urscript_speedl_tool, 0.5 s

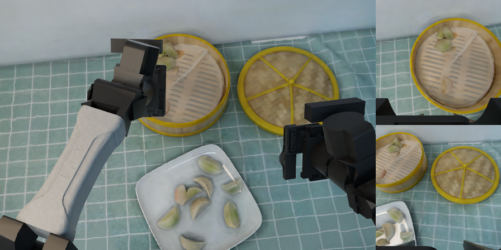R 220 733 251, -20 73 66, 98 10 18, 74. L -89 761 377, 6 81 58, 100 -3 -5, 45. Camera 910, 0 92 40, 100 0 0

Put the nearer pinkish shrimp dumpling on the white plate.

speedl(in_tool([0.022, 0.036, -0.007, -0.04, 0.01, -0.01]), a=5) # right
rq_move(0) # right
speedl(in_tool([0.002, 0.010, 0.042, -0.01, -0.02, 0.01]), a=5) # left
rq_move(91) # left
